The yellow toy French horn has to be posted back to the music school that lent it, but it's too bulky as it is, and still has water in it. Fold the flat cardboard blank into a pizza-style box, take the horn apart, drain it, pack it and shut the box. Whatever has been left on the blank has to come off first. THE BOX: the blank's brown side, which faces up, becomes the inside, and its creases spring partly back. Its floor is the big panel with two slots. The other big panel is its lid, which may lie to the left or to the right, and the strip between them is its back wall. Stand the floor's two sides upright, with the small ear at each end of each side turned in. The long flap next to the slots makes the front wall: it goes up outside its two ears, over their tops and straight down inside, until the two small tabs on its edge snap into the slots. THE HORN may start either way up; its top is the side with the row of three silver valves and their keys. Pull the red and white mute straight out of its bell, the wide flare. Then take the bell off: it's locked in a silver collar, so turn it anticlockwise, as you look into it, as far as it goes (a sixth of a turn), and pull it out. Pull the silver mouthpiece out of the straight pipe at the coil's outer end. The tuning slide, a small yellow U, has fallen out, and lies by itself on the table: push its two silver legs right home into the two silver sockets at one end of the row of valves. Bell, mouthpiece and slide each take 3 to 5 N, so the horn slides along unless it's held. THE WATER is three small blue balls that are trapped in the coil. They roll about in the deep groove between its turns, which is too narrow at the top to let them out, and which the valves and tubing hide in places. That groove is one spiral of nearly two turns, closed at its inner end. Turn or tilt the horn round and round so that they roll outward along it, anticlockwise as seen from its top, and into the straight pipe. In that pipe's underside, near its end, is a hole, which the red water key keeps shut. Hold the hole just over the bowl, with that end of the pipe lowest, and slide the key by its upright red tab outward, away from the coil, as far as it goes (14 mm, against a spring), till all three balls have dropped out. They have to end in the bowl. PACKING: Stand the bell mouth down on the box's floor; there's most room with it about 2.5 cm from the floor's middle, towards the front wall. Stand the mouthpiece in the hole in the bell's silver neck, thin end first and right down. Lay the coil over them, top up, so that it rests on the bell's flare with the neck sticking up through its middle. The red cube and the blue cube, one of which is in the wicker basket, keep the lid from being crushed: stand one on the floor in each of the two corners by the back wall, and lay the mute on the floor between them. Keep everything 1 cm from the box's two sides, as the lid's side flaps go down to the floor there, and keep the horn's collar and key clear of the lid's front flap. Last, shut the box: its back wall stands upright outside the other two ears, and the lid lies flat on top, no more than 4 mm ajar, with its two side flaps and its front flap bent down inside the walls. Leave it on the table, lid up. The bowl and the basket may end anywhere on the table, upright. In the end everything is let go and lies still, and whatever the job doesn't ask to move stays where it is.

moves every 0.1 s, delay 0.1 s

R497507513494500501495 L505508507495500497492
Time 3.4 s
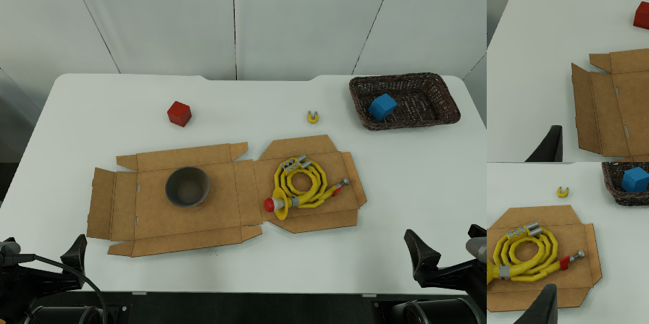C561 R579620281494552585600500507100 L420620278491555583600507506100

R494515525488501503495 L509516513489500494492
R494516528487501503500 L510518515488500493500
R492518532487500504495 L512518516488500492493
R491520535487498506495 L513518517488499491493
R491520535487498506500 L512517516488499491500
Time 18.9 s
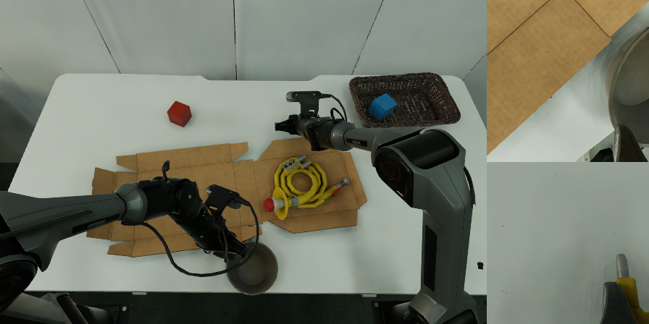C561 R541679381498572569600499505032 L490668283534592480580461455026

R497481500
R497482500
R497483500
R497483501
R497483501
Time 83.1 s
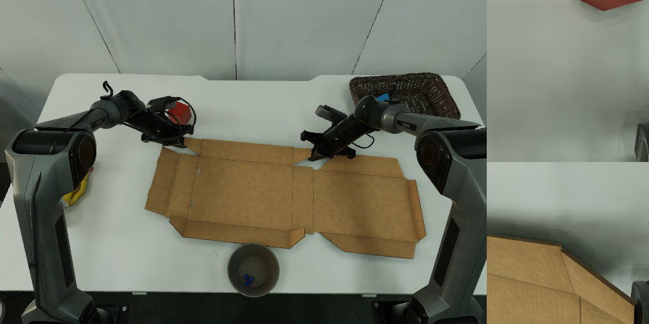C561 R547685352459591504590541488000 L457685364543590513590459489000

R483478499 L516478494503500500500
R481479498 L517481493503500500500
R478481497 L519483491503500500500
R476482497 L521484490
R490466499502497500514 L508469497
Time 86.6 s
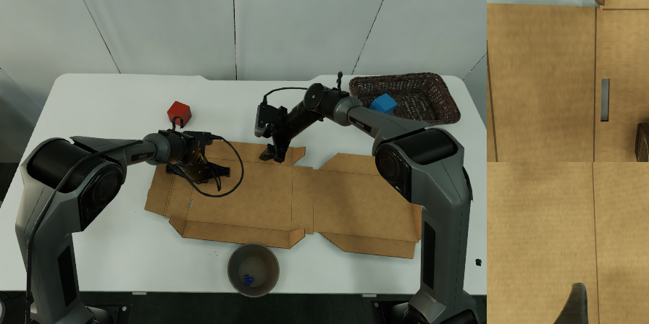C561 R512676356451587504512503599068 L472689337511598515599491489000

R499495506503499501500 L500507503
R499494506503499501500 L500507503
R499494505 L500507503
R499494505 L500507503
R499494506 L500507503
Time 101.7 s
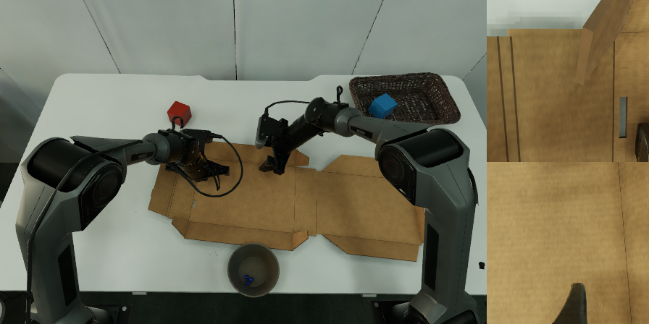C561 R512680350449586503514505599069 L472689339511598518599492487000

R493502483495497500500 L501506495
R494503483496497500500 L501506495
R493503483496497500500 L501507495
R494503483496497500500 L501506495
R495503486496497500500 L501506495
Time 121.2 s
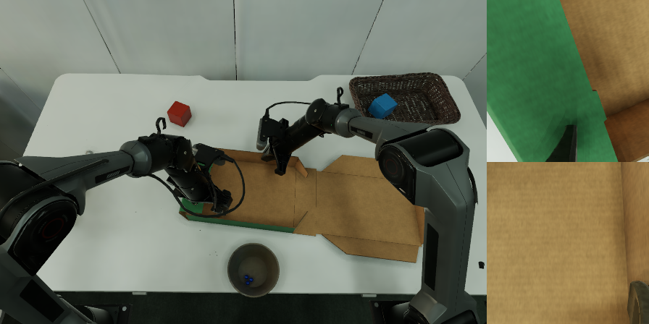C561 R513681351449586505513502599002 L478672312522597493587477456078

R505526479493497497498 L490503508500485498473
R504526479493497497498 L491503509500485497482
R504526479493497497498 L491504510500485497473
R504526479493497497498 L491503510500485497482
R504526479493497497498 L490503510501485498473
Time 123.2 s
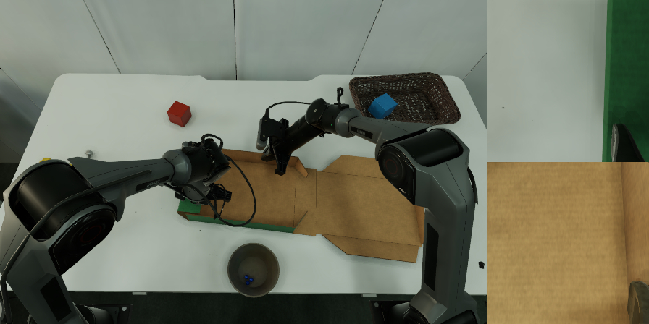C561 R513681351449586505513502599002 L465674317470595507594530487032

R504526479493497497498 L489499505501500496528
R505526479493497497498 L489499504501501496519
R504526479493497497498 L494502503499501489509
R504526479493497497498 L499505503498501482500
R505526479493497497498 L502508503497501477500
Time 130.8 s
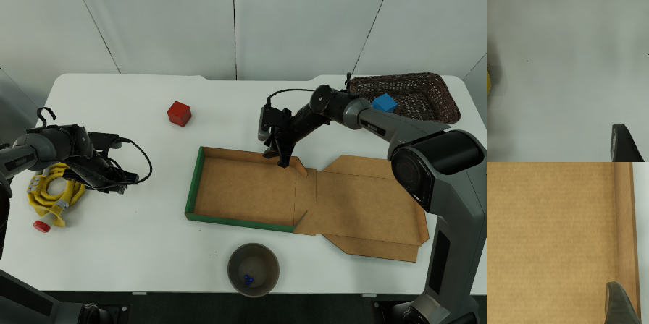C561 R514670350450587504512502599029 L419672323500600503600500492028

L468499509
L468499507
L465499507
L459499508500499499500
L468499506
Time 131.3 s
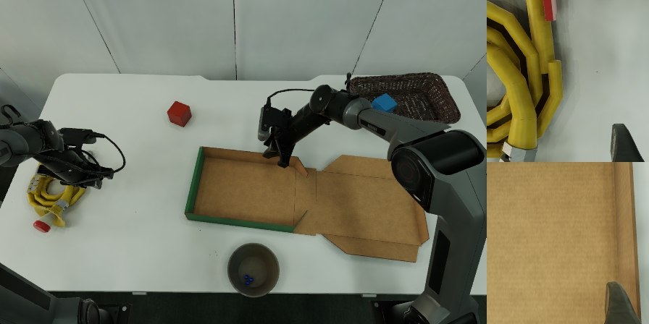C561 R514670350450587504512502599029 L402672326500600506600500495028

L468499505
L466499506499499500500
L460499507
L468499505500498500500
L468499505
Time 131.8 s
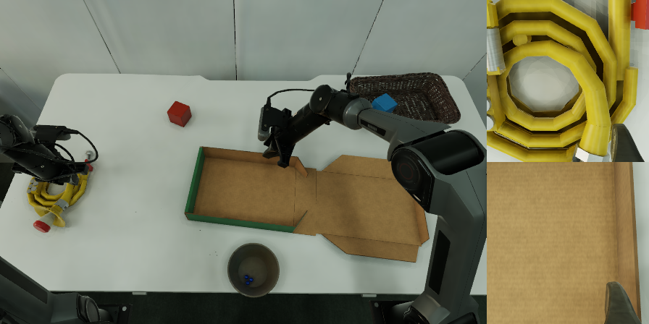C561 R514670350450587504512502599029 L389672329500600506600500497028

L465499505
L461499506500499499500
L468499505
L474499504
L478499504
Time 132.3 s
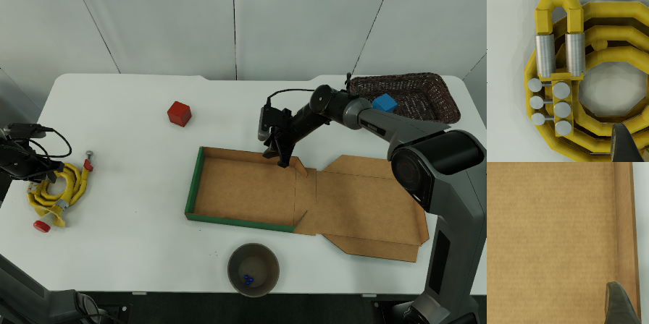C561 R514670350450587504512502599029 L373672330499600506600501499028

L480499504500499499500
L482499503
L486499503
L489498503
L490498503
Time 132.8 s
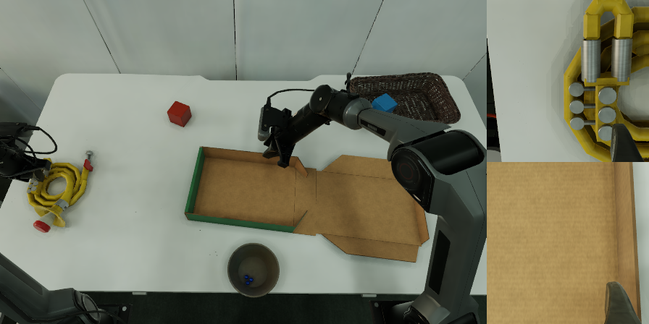C561 R514670350450587504512502599029 L365672331499600506600501500028

L491498502
L491499502
L492499502
L494499502
L497498501
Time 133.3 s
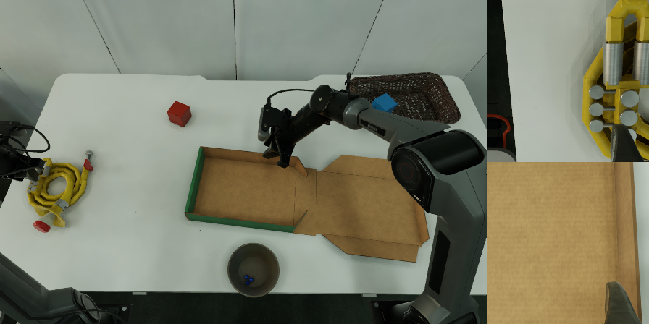C561 R514670350450587504512502599029 L361673332500600506600500500028

L499498501
hold
L500499501
hold
hold
hold
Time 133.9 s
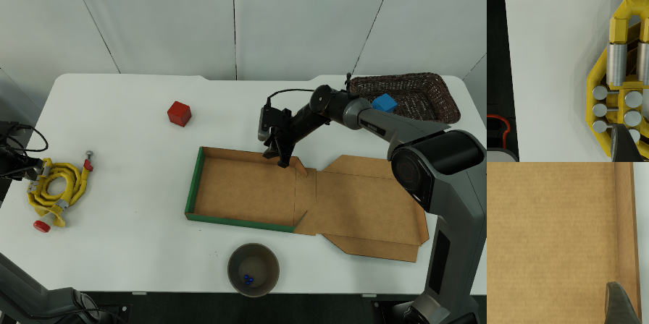C561 R514670350450587504512502599029 L361672332500600506600500500028

hold
hold
L500515500500498499500
L500530500500497498500
L499528500
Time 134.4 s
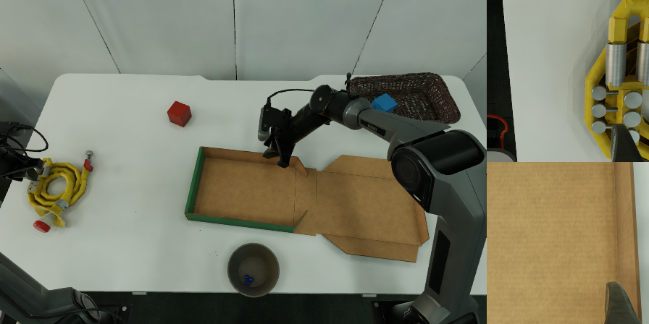C561 R514670350450587504512502599029 L361674332501600506600499500028

L500523499
L500518499
L501512500
L501508499
L501504499
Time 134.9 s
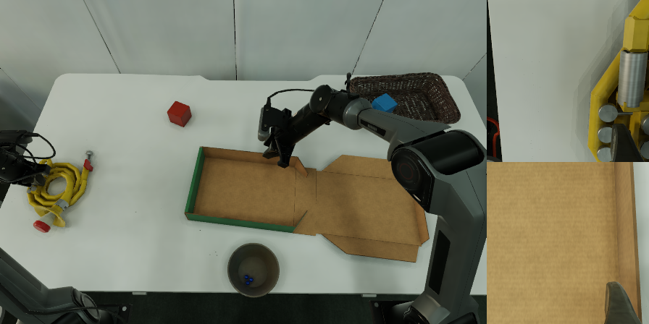C561 R514670350450587504512502599029 L361682332503600506600497502028

L501503499
L501503499500500500470
L501503499500500500470
L501503499500500500485
L501502499500500500486
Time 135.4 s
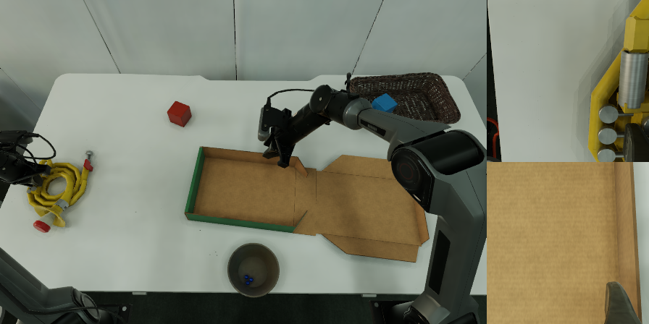C561 R514670350450587504512502599029 L361682332502600506600497502014

L501502499500500500486
L501502499500500500486
L501492498
L501482498
L501473497
L501465498
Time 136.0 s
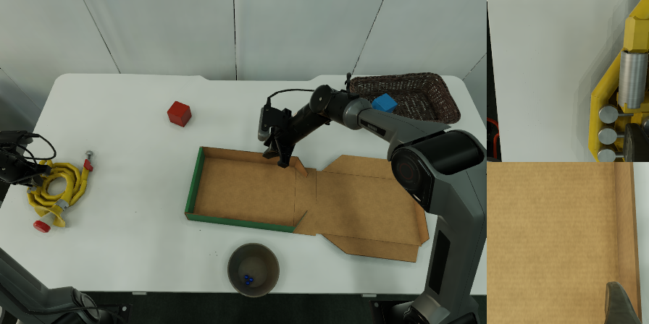C561 R514670350450587504512502599029 L361682332502600506600498502014

L500457499
L497453501
L495460503502500502490
L495470503502500503490
L495478503502499503490
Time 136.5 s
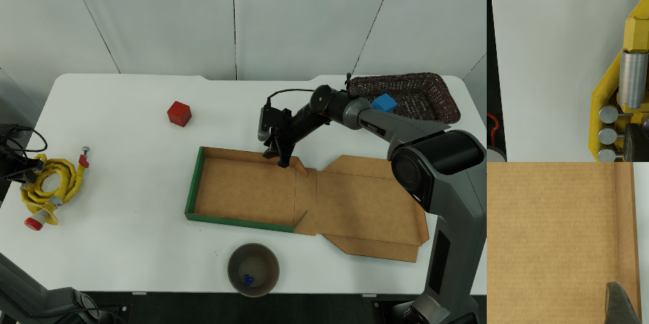C561 R514670350450587504512502599029 L362673331504600504600495502014

L496482503502499502490
L496482503502499502490
L495482503502500502490
L496484503
L496489502
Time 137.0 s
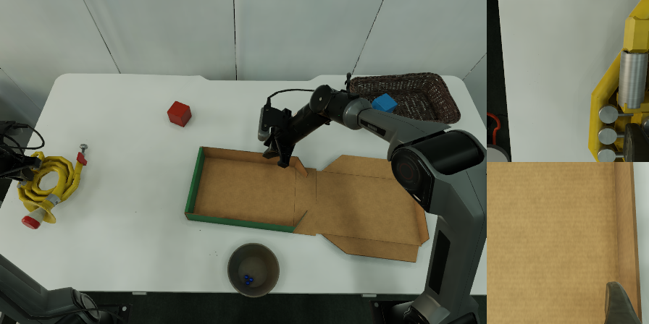C561 R514670350450587504512502599029 L362671331504600505600496502014

L498495500
hold
hold
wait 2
R499496499497505501500 L515500504500496499490
R497491499495509503500 L529499508501493497490
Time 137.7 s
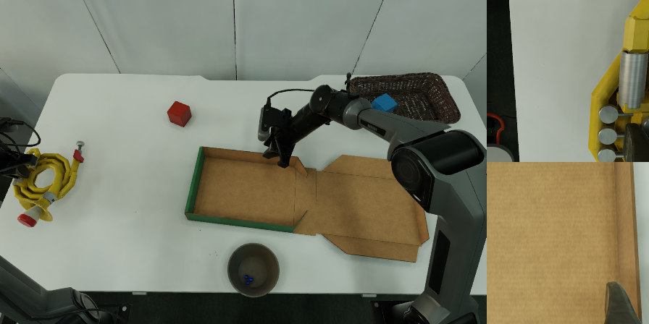C561 R514670350450587504512502599029 L361668332503600506600497502014

R496487498493512504500 L541499510501490495490
R496488498495509504500 L535501510501493496490
R495486497494509505507 L537501511502492495490
R494485497493511505507 L539501512503491494490
R494483497492513506500 L545500514503489494490
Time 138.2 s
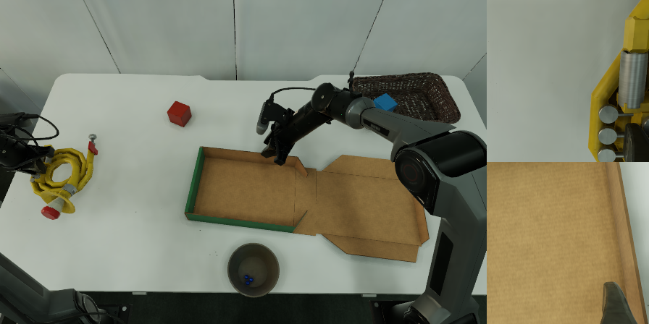C561 R513667349448585504525510596034 L373667334506600506599493513014

R496487498494510504500 L536501512502492495490
R495487498494510505505 L537501512502492495490
R495486498493510505505 L540500512503491494490
R494483497492512506500 L545500513503489493490
R496486498494510505500 L536500511503492495490
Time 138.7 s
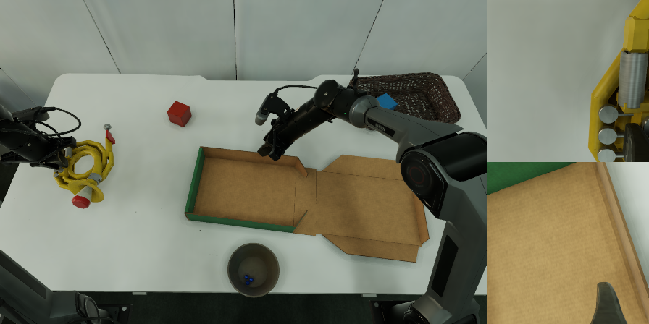C561 R511663348444583505538520590040 L386666338510599509596488524014

R496486498494510505500 L537500512502492495490
R495485498493511505500 L540500512503491494490
R495484498492513505500 L545500514503488493490
R496487499494510504500 L536500511502491494490
R495486498494510504508 L537500511502491495490
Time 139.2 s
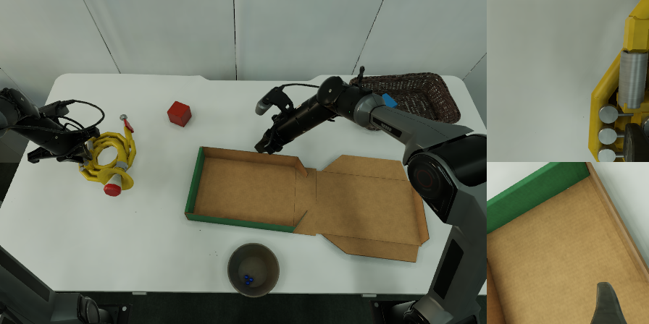C561 R510658348441581506548529583040 L399665341514598512592483534014

R494485498493510505508 L539499512503491495490
R493483497492512506500 L544499514503488494490
R495486498494509505500 L536499512503491494490
R495486498494509505500 L537499512503491494490
R494485497494510505500 L540498512503490494490
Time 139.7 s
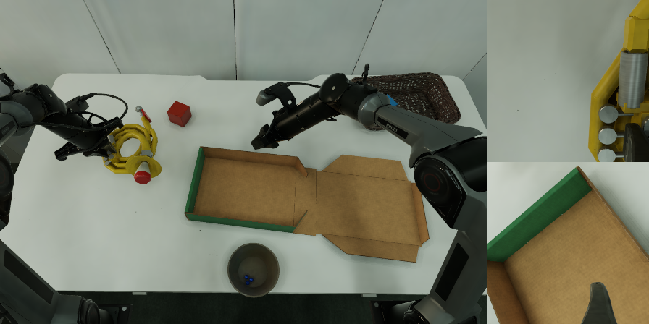C561 R509654347438578507559539571047 L415664346518597515586477545014

R494483497493512506500 L544498513503488494490
R495486498494510504500 L536498511503491495490
R495486500495510504508 L536498512503491494490
R495485500494511505508 L539498513503490494490
R494483499493513506500 L544497515503488493490
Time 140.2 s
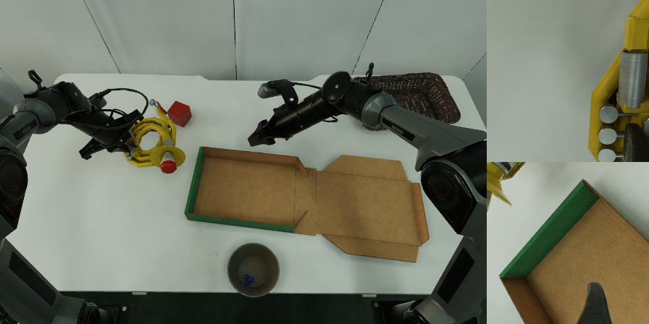C561 R508650346436576509565548560050 L427663349521596518580473553014

R495486500495510505500 L536497513503491494490
R495486500495510504500 L536497514503491494490
R495485501495511504500 L538496517504490494490
R494483501494513505500 L544495520504487494490
R496487502496511504500 L536497517504490495490
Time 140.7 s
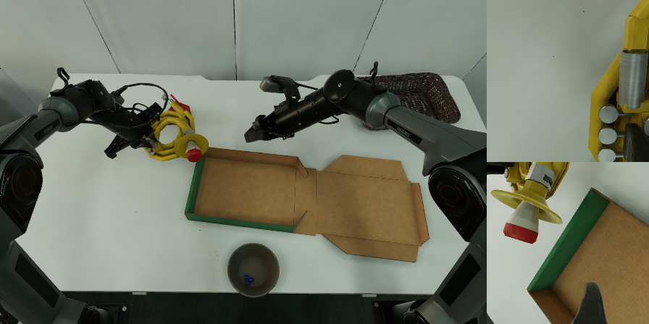C561 R506645344433574510570557544054 L442662352524595522570468563014

R496487503496511504508 L534499516504491495490
R496487503496510504508 L531500515504492496490
R496487503496510505500 L530499516504492496490
R496487503497509504500 L528498515504493496490
R497489503498508504500 L524498515504495497490
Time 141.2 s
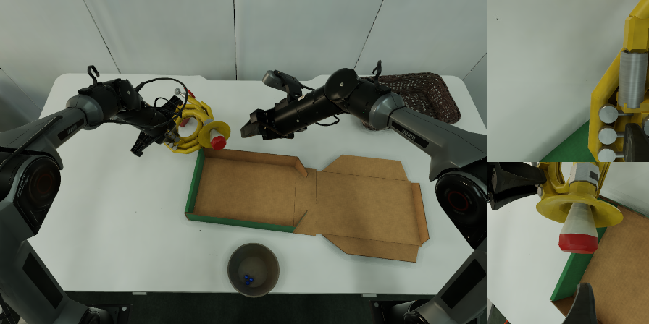C561 R505641343432572513572562530061 L454661355526593525561464571014

R497490503499507503500 L519499514504496497490
R495494504500506502500 L512500512504497498490
R493497505500505502500 L507500511504498499490
R492499506500505502500 L505500510504499499490
R492501506500504502500 L505500510504499500490
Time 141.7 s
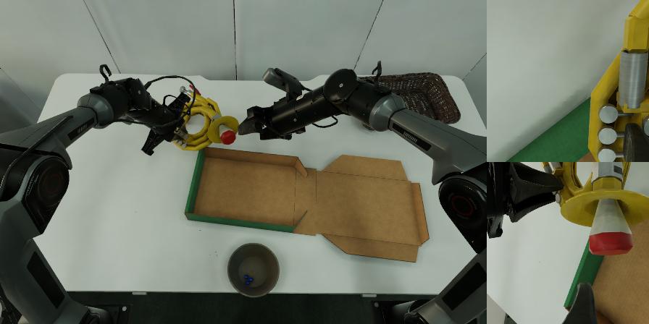C561 R503640343431571515572565523061 L459661357527593527557463573014

R491502507500505502500 L505500510504500500490
R491504507499504502500 L505500510504500500490
R494504506499504502500 L504499508504500499490
R496502506 L502499505
R498500506 L501499502
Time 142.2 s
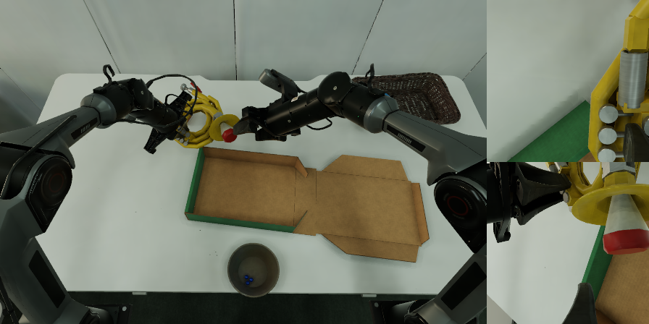C561 R501640343431570516572566520061 L460661359526592530557460572014

R498500505
R498501505 L501501498
R498501505 L501501498
R499501504
R499501503
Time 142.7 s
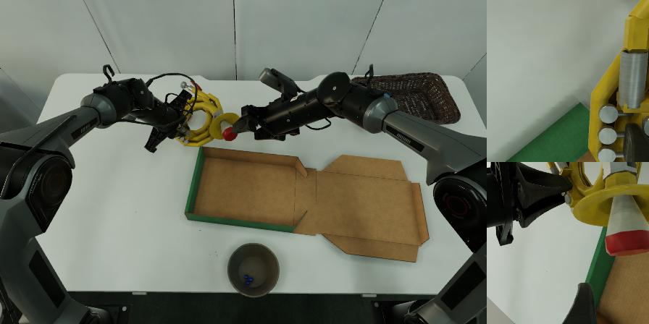C561 R500640344431570517572567519061 L460661360527591531556459572014

R499500502
hold
hold
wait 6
R491510505502498500500
R482521510504498500500
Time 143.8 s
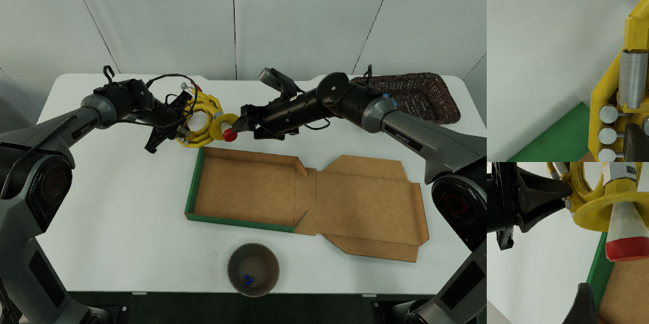C561 R500640345430570518572567519061 L460661359527591530556460572014

R484519509503498500500
R482521509504498501500
R481520511504498501500
R484516510504498501500
R488512506
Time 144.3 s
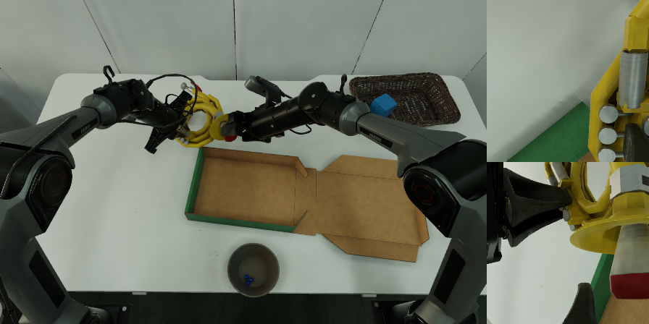C561 R493648348429568519571567523061 L460661359527591530556460572014

R491508504
R494504503
R497502501
hold
hold
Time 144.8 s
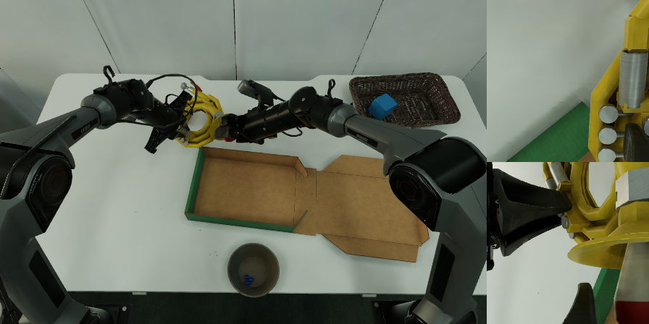C561 R489653350429568519570567525061 L460661359527591530556460572014

R500499500500500500464
R500499500500500500464
R500500500500500500477
R500500500500500500490
R500500500500500500490
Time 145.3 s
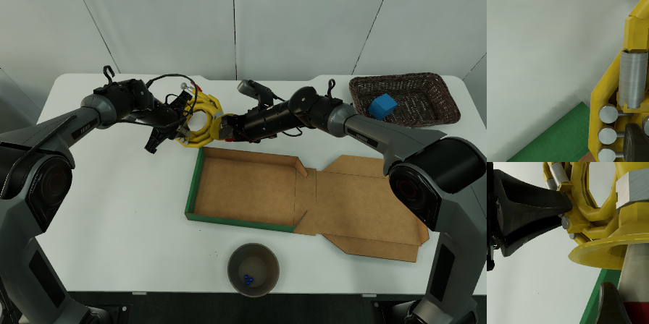C561 R489652350429568519570567525036 L460661359527591530556460572014

R500500500500500500490
R499497500496501499490
R499494500492503497490
R499494500492502497490
R500496499495501498490 L500500498
R502498495 L500500498
R504498491
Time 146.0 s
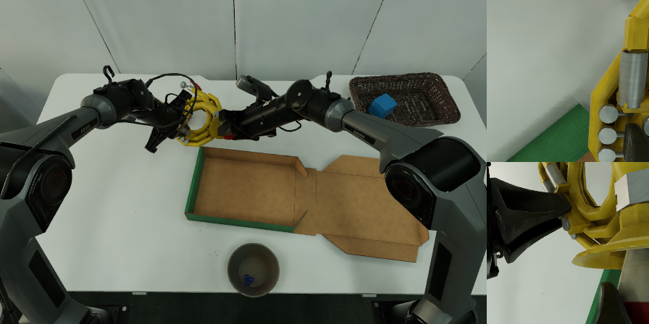C561 R489651351431571517572567518036 L460661360527591531556459572014

R506497487
R506495485
R506495486
R504496491 L499499502
R504496492 L499499502
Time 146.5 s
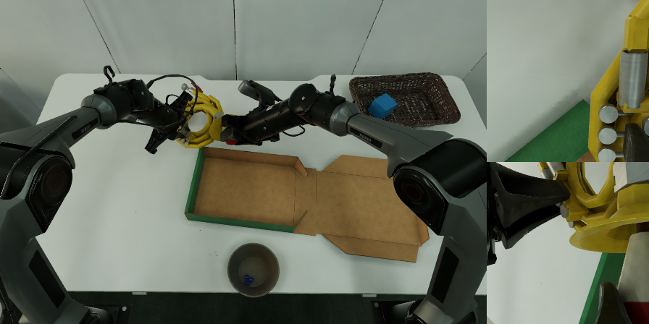C561 R490651346431571515573566518036 L460661359527592530557460572014

R504496492 L499499502
R505495490 L499499502
R505495490 L499499502
R503495492 L499499502
R502495496
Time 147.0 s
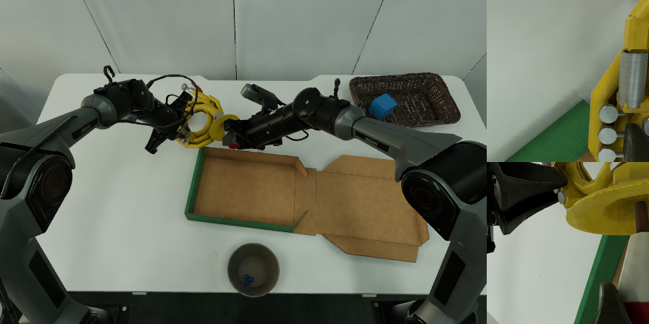C561 R492651344432571515573566518036 L460661359527592530557460572014

R501495498
R501495499
R501495499
R501495499
R501496499
R501498499
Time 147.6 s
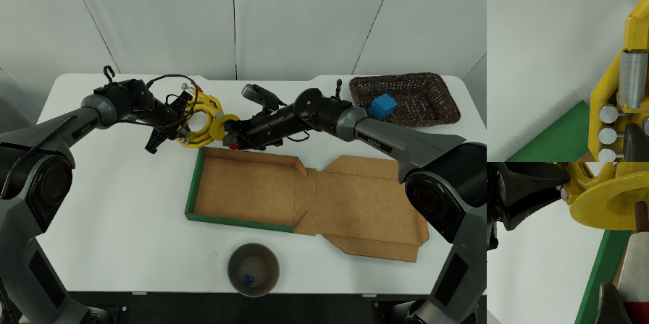C561 R492650343431571515573566518036 L460661359527592530556460572014

hold
hold
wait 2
R505499490501499499490
R511498480501497498490
R516503480505491496490
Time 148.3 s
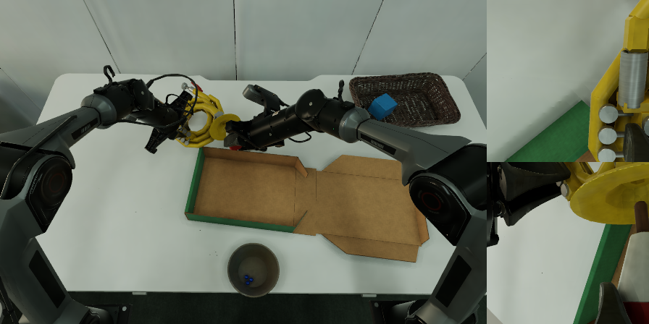C561 R493650342431571516573566518036 L460661359527591530556460572014

R517507485507486493490
R519511489509482492490
R522513490509480490490
R524515489509478489490
R524515489509478489490
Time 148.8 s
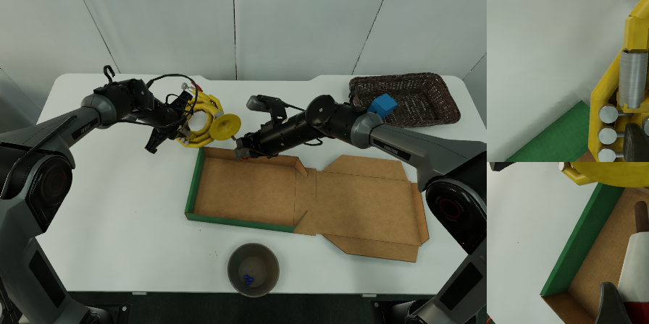C561 R499652336435575512572556540036 L460661359527591530556460572014

R524515489509478489490
R524515489509478489490
R524515489509478489490
R525515489509478489490
R525515489509479489490
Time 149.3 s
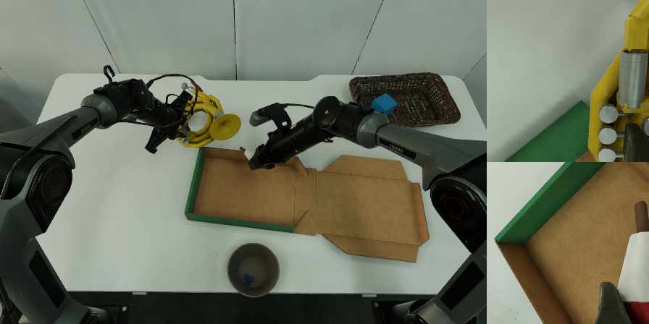C561 R507657333443582506563539567036 L460661359527591530556460572014

R525515489509479489490
R525515489509479489490
R525515490509479488490
R525515490509479488490
R525515491509479489490
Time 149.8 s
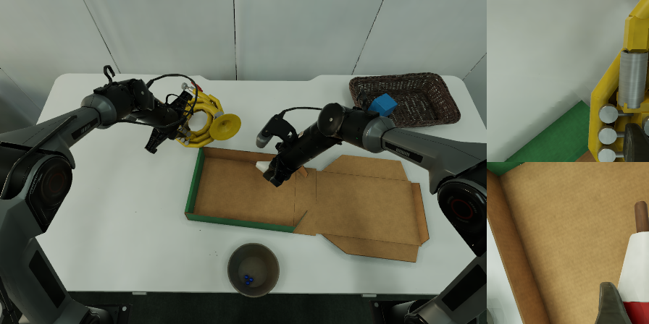C561 R515661329454589503545520587036 L460661359527591530556460572014

R525515491509479489490
R525514493510479489490
R524517495510481490490
R522520496509483491490
R516529499506489493490
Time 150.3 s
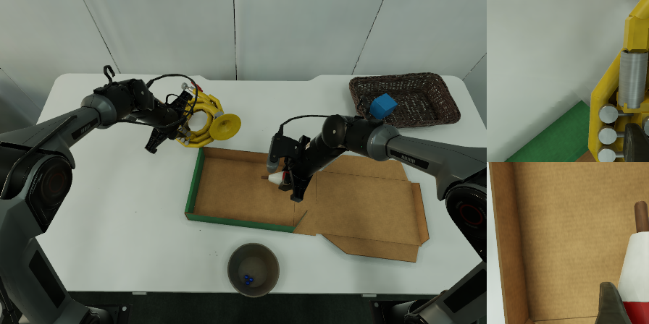C561 R524667325465593503520504598036 L460661359527591530556460572014

R511532501503494495490
R507531502501498497490
R505530500
R504527499
R503524499
